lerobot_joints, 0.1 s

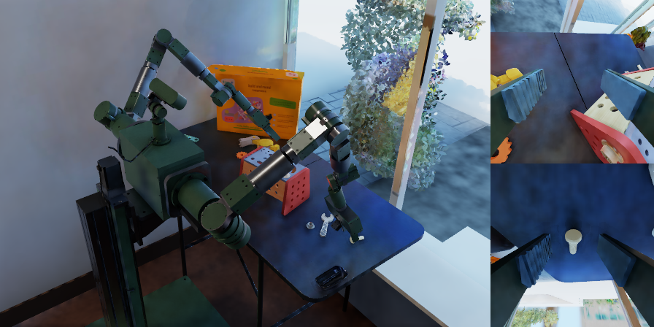R joints 34 80 -72 -97 103 25 -100, 521 -385 50, 37 -8 -93, 20 98 0, 56. L joints -40 64 55 -110 -91 8 -66, 607 167 155, 46 -51 -73, -37 -85 37, 68. Camera -584 -1270 1287, 48 67 -56, 81 -59 0
{"right_j1.pos": 34.3, "right_j2.pos": 79.5, "right_j3.pos": -71.6, "right_j4.pos": -96.7, "right_j5.pos": 102.8, "right_j6.pos": 25.2, "right_j7.pos": -99.5, "right_grip.pos": 65, "left_j1.pos": -40.5, "left_j2.pos": 64.5, "left_j3.pos": 55.5, "left_j4.pos": -109.7, "left_j5.pos": -91.4, "left_j6.pos": 8.2, "left_j7.pos": -66.2, "left_grip.pos": 79}

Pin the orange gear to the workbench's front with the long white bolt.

{"right_j1.pos": 34.3, "right_j2.pos": 79.5, "right_j3.pos": -71.6, "right_j4.pos": -96.7, "right_j5.pos": 102.8, "right_j6.pos": 25.2, "right_j7.pos": -99.5, "right_grip.pos": 66, "left_j1.pos": -39.1, "left_j2.pos": 63.5, "left_j3.pos": 63.0, "left_j4.pos": -110.4, "left_j5.pos": -87.8, "left_j6.pos": -2.2, "left_j7.pos": -58.1, "left_grip.pos": 79}
